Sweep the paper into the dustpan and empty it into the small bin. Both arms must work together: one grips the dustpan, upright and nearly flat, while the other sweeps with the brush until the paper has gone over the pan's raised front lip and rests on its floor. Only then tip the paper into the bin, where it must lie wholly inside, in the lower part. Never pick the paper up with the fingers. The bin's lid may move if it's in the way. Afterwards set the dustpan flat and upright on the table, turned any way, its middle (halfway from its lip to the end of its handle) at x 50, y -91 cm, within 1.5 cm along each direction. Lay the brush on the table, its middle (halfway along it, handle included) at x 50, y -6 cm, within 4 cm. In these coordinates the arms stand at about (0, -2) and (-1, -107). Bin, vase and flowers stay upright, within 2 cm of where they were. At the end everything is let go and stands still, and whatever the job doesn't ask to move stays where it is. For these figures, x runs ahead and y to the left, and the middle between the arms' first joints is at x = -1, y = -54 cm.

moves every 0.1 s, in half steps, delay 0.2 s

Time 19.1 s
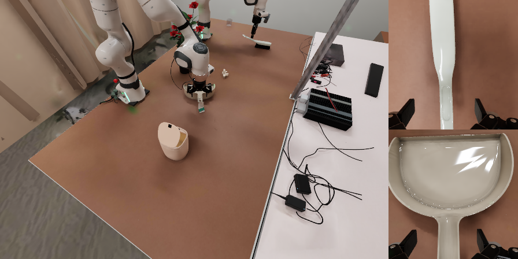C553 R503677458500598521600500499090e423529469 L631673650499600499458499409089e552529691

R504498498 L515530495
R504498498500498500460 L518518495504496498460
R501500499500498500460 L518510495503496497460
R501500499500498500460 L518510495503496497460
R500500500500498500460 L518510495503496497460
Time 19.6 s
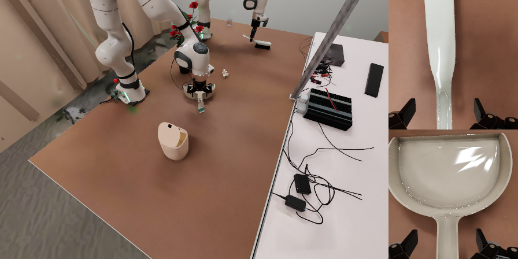C553 R503677458500598521600500499078e423529469 L630679650499600499458498409079e556531689

R499500499500498500460 L517510497503498500460
R499500499500498500460 L514510497503498500460
R499500499500498500467 L511510497503500500471
R499500499500498500467 L507508498503500500477
R499500499500498500467 L506508500501500501477
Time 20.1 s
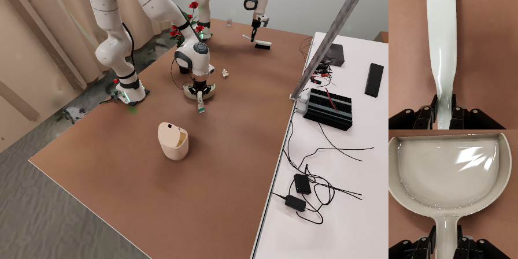C553 R503677458500598521600500499034e423529469 L632679649500600499460499408023e557532689

L506508500501500501477
L506508500
L506508500
L506508500
L506508500
R499490499 L504480498
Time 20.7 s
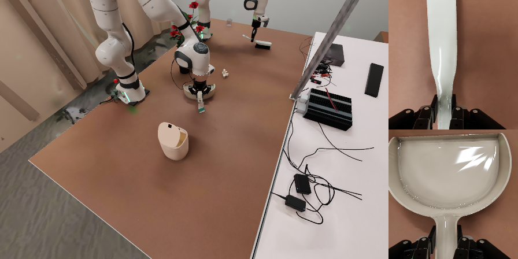C553 R503677458500598521600500499034e423529469 L632679649500600500460500408023e557532689

R499480499 L501454496
R499468499 L490430485
R499458501 L474408475500502500490
R497450500 L458394468
R493454499 L458414477
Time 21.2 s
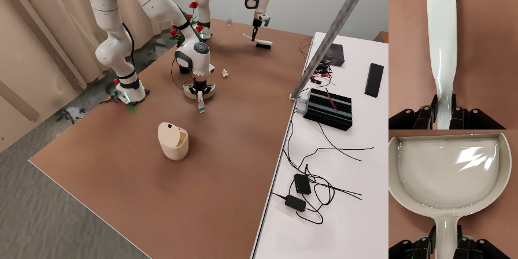C553 R504677458500598521600500500034e423529469 L633676648499600500460500408023e556531689

R492448500497504500490 L444432469500504500490
R490442502497506500490 L431452462
R492436503499508501490 L417464451
R492442503499508501490 L427472464501504501490
R495444509497512500490 L424478464
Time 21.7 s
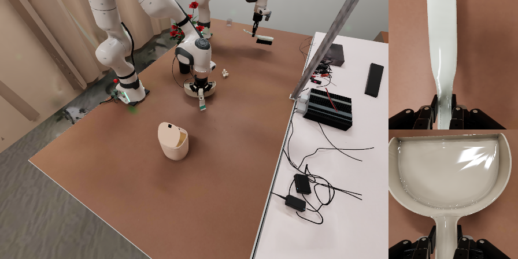C553 R505672458500598522600500501034e420528470 L628664639500600500459500409023e547527691

R498446514497514500490 L424484464500504500490
R500446520497516500490 L417486457
R499454518499514501490 L431486468500504500490
R501462523499516501490 L430486463
R503472525499518501490 L428486462499504499490
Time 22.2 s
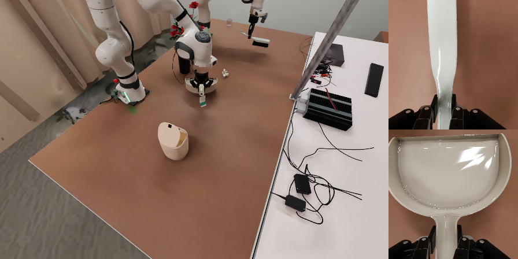C553 R506665460501598522600500496034e416527471 L616663629499600501457500410023e543527690

R508478530497520500490 L421488455
R505480527497518500490 L433488466499504499490
R508480527497518500490 L433488463
R512482525497520500490 L433488461499504499490
R516482526497522497490 L428488454
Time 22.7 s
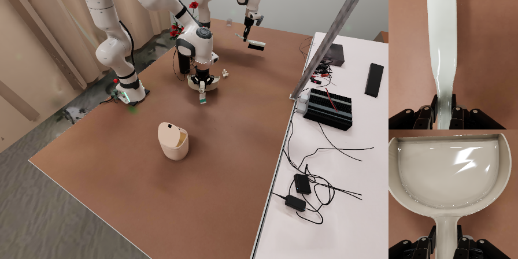C553 R508663464502598522599501488034e415526473 L605664618498600501454500411023e541526688

R513484521497518497490 L440488465499504499490
R513486524497518497490 L438490460
R515488525497520497490 L438492458499504499490
R518490528497522497490 L432494449499504499490
R515490525499518499490 L445496459
